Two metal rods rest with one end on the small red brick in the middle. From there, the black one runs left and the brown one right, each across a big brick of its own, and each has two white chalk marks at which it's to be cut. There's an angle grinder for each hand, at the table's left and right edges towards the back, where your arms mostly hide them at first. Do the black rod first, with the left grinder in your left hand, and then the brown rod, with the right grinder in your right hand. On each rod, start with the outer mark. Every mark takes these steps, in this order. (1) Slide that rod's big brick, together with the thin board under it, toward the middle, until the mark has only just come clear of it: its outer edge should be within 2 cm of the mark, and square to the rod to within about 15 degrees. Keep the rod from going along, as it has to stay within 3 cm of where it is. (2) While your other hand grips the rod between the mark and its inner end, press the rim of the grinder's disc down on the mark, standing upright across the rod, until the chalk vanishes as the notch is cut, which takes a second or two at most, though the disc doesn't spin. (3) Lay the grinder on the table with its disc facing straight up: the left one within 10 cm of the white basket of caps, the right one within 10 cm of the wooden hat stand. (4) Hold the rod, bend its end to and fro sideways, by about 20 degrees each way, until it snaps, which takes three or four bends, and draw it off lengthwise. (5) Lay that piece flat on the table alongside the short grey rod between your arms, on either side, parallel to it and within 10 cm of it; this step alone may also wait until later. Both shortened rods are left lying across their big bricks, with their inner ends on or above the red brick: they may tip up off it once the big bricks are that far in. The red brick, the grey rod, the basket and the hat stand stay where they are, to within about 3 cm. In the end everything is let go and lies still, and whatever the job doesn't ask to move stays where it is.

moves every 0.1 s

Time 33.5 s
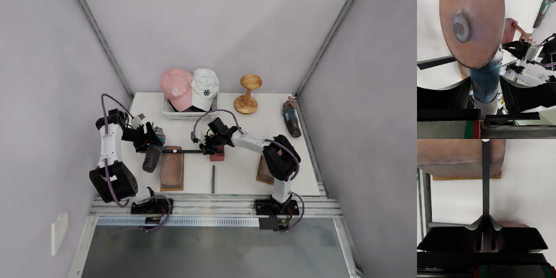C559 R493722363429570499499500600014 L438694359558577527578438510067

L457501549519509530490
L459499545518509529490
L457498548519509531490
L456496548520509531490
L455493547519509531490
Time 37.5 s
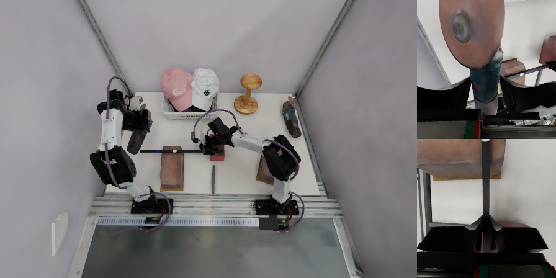C559 R493722363429570499499500600014 L415696384518590541598486487067

L501503499
L492505507502501506490
L484507515505503514490
L476509523508504521490
L471510527510505526490
L468511529511506529490
L466509529511506531490
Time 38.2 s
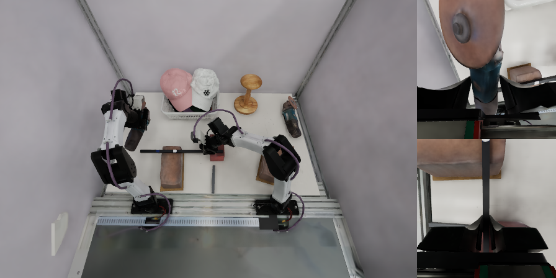C559 R493722363429570499499500600014 L410699390504588547598505482067

L464505530513505533490
L463500532515505534490
L463500534516504534490
L463498534517503534490
L465505534517502532490
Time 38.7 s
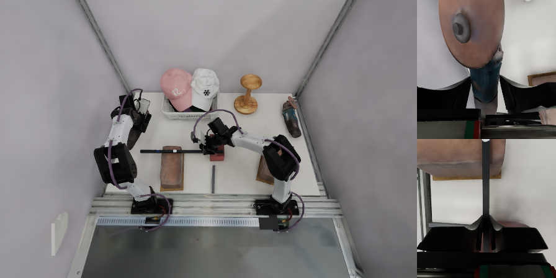C559 R493722363429570499499500600014 L404708396487584553592530475067

L467512533517501529490
L470507530516499525490
L473511528515498523490
L474515529515498523490
L475514530515498522490
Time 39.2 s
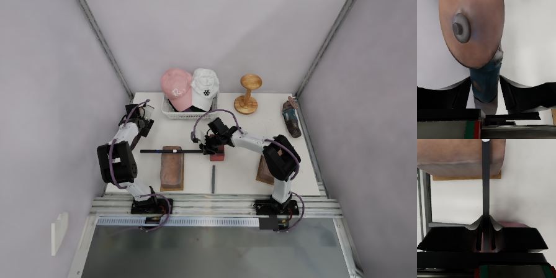C559 R493722363429570499499500600014 L401719399478577560586544474067

L477516526512497519490
L478512522510496517490
L480513513507496515490
L482517506503496513490
L482510506503496513490
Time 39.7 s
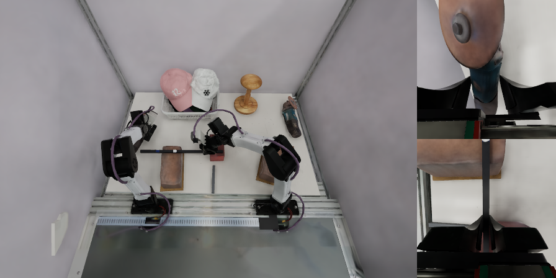C559 R493722363429570499499500600014 L401730399478578559584546472067

L486515496498497511490
L489519488494497510490
L491523482491498509490
L494531471486498507490
L498540459481499505490
L500547451477499504490
L502544450475499499520
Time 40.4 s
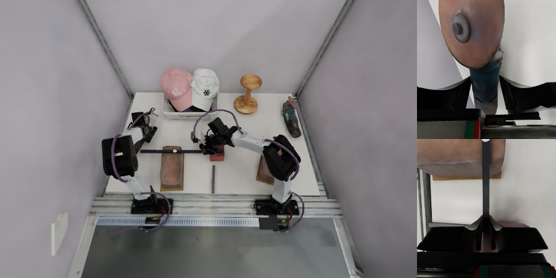C559 R493722363429570499499500600014 L401732398478579557584545471067

L503541449473499494520
L506534447472499491519
L508525448473499489500
L509510446474499492500
L511500442474501495500
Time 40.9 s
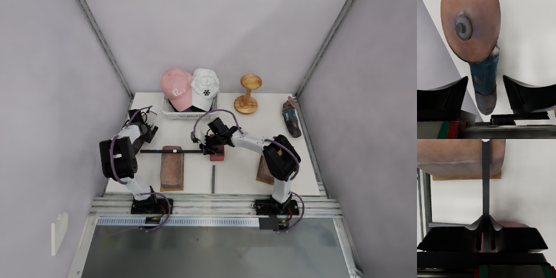C559 R493722363429570499499500600014 L403727396485583554587537467086

L513497441471508497500
L513498441467515498500
L514505439463521499500
L516511435460525499500
L517521432460527501494
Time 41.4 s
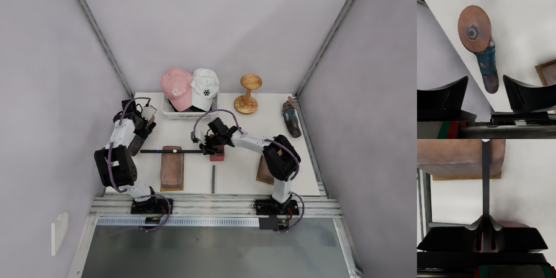C559 R493722363429570499499500600014 L406710391494587550580534451086

L517525433462529501494
L517528435464531502488
L517528438466532502491
L517527439467532503487
L517526440468532503492
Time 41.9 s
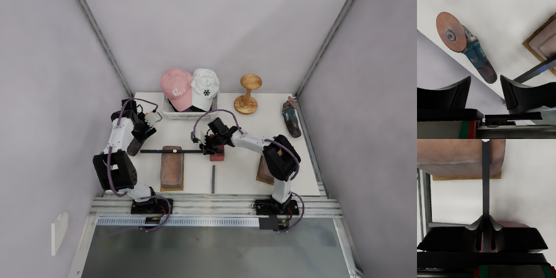C559 R493722363429570499499500600014 L411707383503593538559529424069

L517525440468532503488
L516524440468532503492
L511527446470524503494
L510527447471523503493
L509527448471521503493
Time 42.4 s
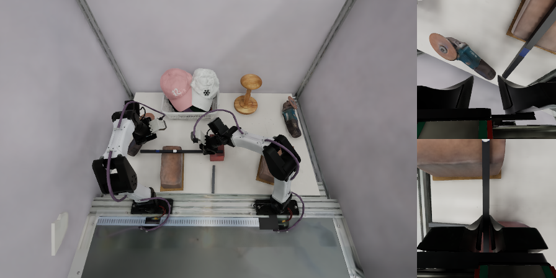C559 R493722363429570499499500600014 L416704376508595530533525409056

L509526448471521503495
L507527451472517502500
L506527453472515502492
L505527454473514502492
L505527454473514502494
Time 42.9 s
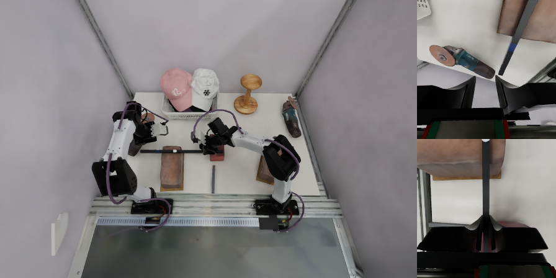C559 R493722363429570499499500600014 L418703373510597524518522404046

L506526453472514503500
L505526453472514503500
L504527455473512503500
L501527457474509503500
L499527459474506502500
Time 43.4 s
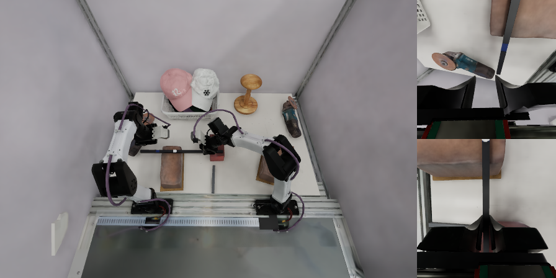C559 R493722363429570499499500600014 L420702371510597521507520402046

L498528460474505502500
L498529461474504502500
L498529461475504502500
L498529463476503502500
L498526466478502502500
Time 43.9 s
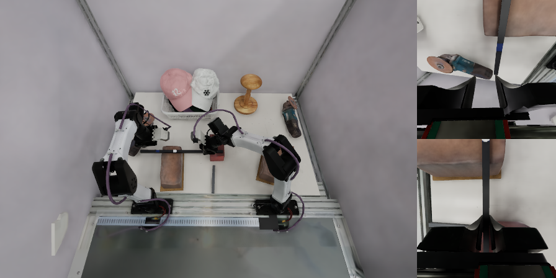C559 R493722363429570499499500600014 L420705368511598514504514401046

L498521469481501502500
L499512475486500502500
L500504483492500501500
L500500489495500500500
L500500494
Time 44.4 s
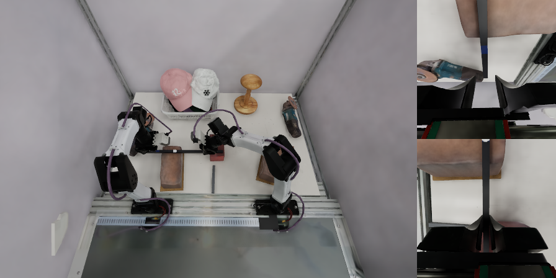C559 R493722363429570499499500600014 L420709362509600500503499400046

L500499497
L500499500
hold
L500500502
L500500503
L500500503
L501500502
L501499503
L501500503
L500500502
L500508504502499498500
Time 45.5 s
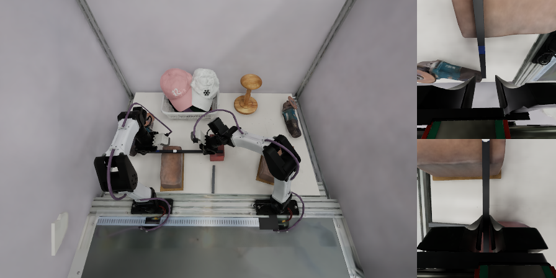C559 R493722363429570499499500600014 L420709361509600499503498400046

L501516506502499496500
L501523505501499496489
L501525504501500496489
L501523504501500497487
L502519504502500498495
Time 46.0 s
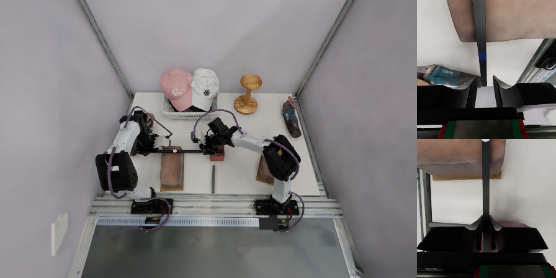C559 R493722363429570499499500600014 L420716361511599499503498400032

L501512504502500498466
L501507504502500498470
L501503503501500498480
L501503502501499498487
L501503502500499498487
L501503502500499498487
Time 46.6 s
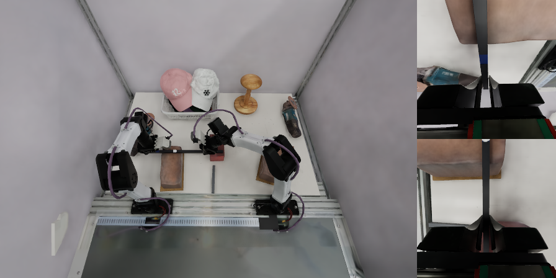C559 R493722363429570499499500600014 L420718362512599499503499400014

L501500504500507498490
L501497507499515499490
L502497511498522499490
L502497514498527500490
L503497515499530500490
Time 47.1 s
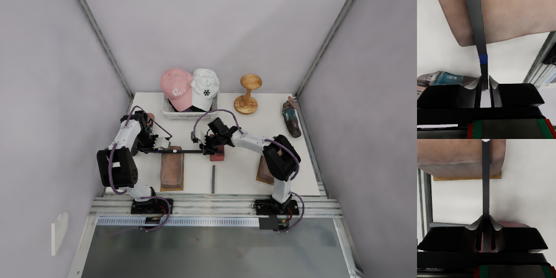C559 R493722363429570499499501600014 L420718363513599495489496401014

L504497516500533500490
L503497513500526500490
L502497510500518500490
L500496504502505501490
L499496500503495501490
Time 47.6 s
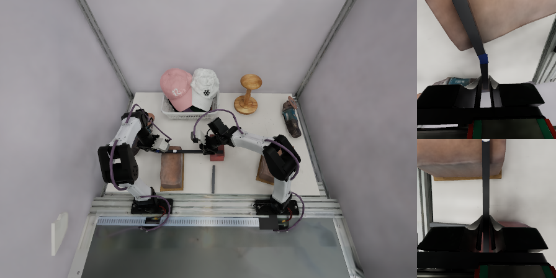C559 R493722363429570499499501600014 L421718366513599492473496404014

L498496496503487501490
L498496493504480501490
L499496490504474501490
L500497489503470501490
L500497488503468500490
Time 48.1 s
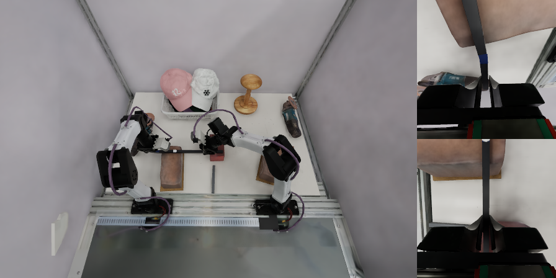C559 R493722363429570499499500600014 L420718363513599497490499400014

L501497488503467500490
L502497488503466500490
L503498488503465500490
L504498488503465499490
L505498487503465499490
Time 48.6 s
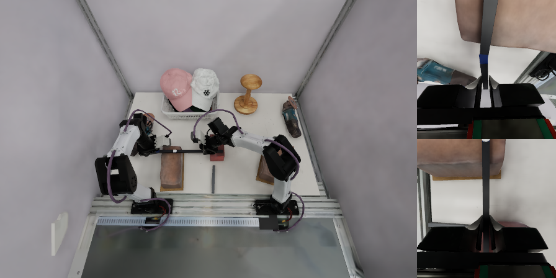C559 R493722363429570500499499600014 L421718359512599504523501403014

L504498490502473500490
L504497494501481500490
R500501498 L501497499500494500490
L499497504499505500490
L498497507499513500490
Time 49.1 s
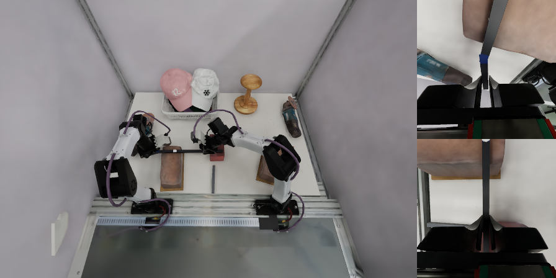C559 R493722364429570500498499600014 L421718358512599506533502406014

L499497511498521500490
L499497513498526500490
L499497514499529500490
L500497514499530500490
L501497515499531500490
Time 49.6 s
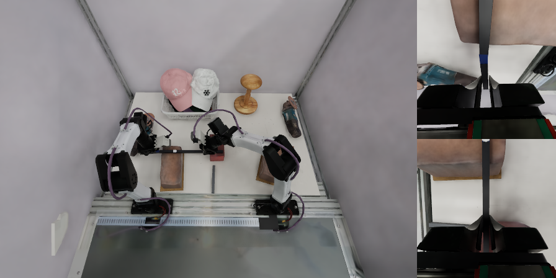C559 R493722363429570499499500600014 L420718361513599499509498400014

L501497516499532500490
L502497516500533500490
L503497516500534500490
L504497517500534500490
L503497513500527500490
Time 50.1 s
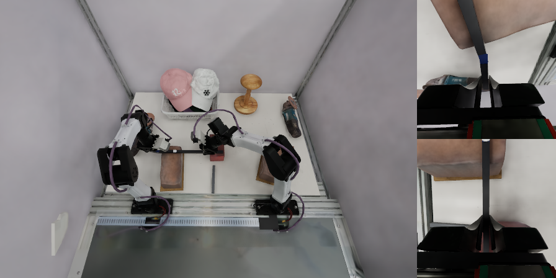C559 R493722363429570499499501600014 L421718365513599493477496403014

L502497510500518501490
L500496504502504501490
L499496499502493501490
L498496495502484501490
L498497492503478501490
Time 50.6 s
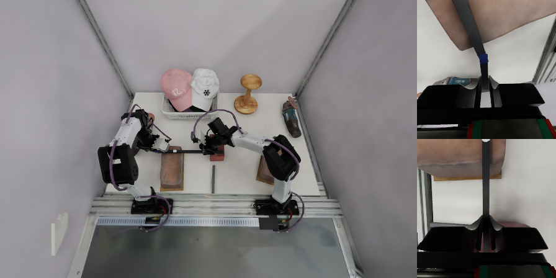C559 R493722363429570499499501600014 L421718365513599493474496403014

L499497490503473501490
L500497489504469501490
L500497489503468501490
L501497488503467500490
L502498489503467500490
